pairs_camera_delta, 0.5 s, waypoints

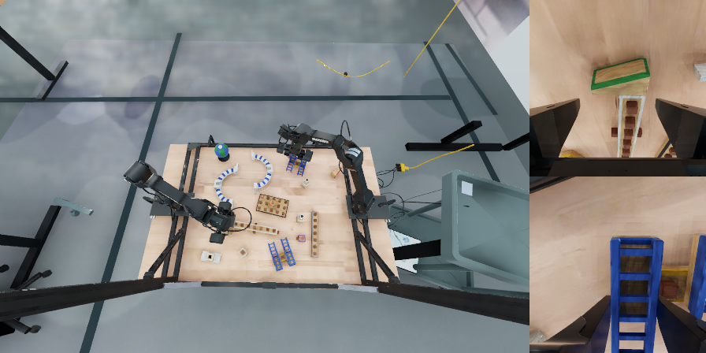R 158 -102 1133, 0 41 91, 94 30 -13, 31. L -177 238 974, 34 44 83, 16 -90 41, 77. Camera 1046, 0 -41 -91

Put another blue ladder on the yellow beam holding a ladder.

R: position x=+1 y=+5 z=+9 rotation rx=-0.1 ry=-0.1 rz=+0.2 grip=-31 | L: position x=+0 y=+0 z=+0 rotation rx=-0.1 ry=-0.1 rz=-0.2 grip=+1
